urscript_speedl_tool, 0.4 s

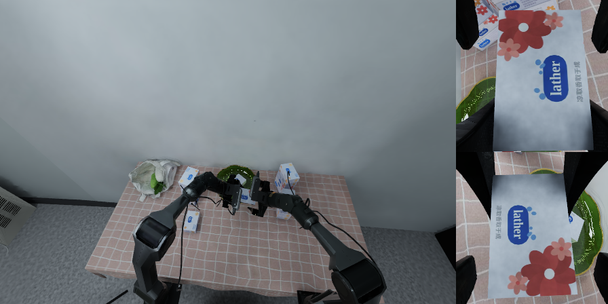R 116 769 394, -46 75 48, 24 -42 88, 95. L 57 784 414, 65 74 14, -24 38 -89, 59. Camera 962, 0 76 65, 100 -1 0

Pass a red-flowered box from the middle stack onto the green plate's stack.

speedl(in_tool([-0.046, 0.005, -0.054, -0.21, -0.11, 0.56]), a=5) # right
rq_move(0) # right
speedl(in_tool([-0.041, 0.001, -0.003, 0.11, -0.08, -0.41]), a=5) # left
rq_move(207) # left
